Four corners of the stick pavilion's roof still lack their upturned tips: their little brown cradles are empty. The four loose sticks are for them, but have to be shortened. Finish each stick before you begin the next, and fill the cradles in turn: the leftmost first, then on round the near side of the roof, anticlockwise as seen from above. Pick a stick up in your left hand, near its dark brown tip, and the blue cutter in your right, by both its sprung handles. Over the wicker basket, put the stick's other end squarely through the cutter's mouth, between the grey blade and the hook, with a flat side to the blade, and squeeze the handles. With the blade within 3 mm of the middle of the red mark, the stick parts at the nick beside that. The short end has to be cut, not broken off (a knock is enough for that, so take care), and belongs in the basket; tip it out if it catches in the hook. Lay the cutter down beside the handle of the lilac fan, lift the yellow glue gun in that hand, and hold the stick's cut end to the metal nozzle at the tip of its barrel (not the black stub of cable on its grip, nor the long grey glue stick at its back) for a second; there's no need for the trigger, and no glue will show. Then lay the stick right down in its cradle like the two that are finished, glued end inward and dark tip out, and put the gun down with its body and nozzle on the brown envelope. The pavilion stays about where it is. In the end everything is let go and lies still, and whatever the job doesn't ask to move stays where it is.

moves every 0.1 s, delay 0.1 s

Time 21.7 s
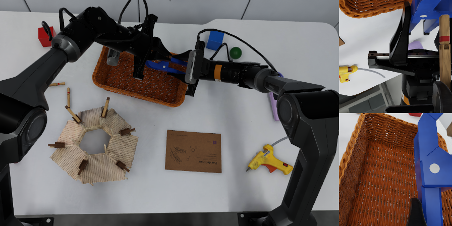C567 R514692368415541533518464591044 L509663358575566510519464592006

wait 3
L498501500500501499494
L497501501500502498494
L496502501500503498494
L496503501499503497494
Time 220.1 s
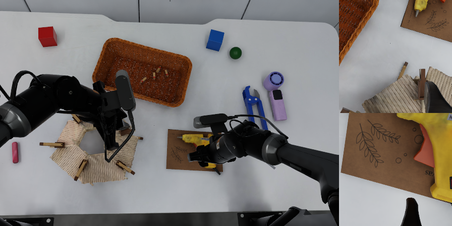C567 R541704297485598511597513520050 L486667313545589513528499404021

R472486497512509519500 L516507506499504505500
R471485497513509520500 L526512508498506508500
R470484497513508520500 L533517510498508510506
R469483497513507519500 L537520511497509512506
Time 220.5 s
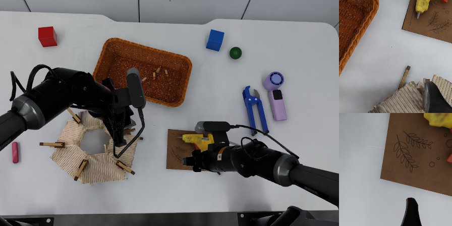C567 R532701295467591524594531512050 L492669316539591509523500403024

R478486499510504513500 L527515508498507509500
R476484498511504514500 L526518507498506510500
R471482496512504516500 L528521508498507511500
R468480496512505517500 L526530507498507514500
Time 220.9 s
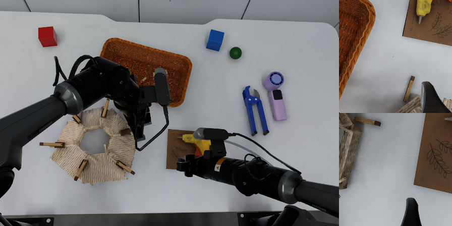C567 R525698293456583534590542513050 L500674319531595505517500401026

R468480497512505516500 L520537505497506516500
R476483498510504512500 L510542502498503517500
R483488499507503508500 L503544500498502517500
R492494500504502504500 L498542499499501515500
